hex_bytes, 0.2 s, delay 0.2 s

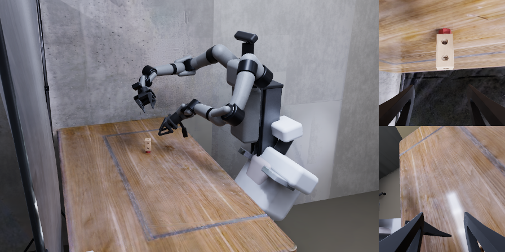R -206 582 1847, 27 49 -83, -90 43 -4, 44. L -149 715 1876, -75 66 0, 0 0 -100, 60. Camera 831, 0 34 94, 100 0 0

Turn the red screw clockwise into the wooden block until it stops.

80080080080080080081680080080080E7F97F5559
